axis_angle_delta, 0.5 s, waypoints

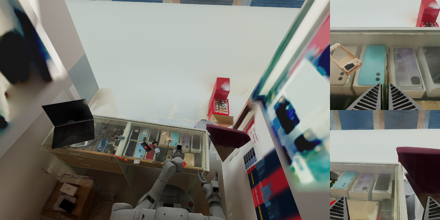R 359 -262 163, 93 -1 -36, -2 -100 -1, 119. L 592 -57 58, 75 -5 -66, -7 -100 -1, 8. Camera -76 35 1283, 67 3 -74, 7 -100 2

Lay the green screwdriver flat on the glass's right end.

left position: 0.2 -7.2 -2.8; rotation: -0.38 -0.22 0.90 1.1; gripper: 0.0
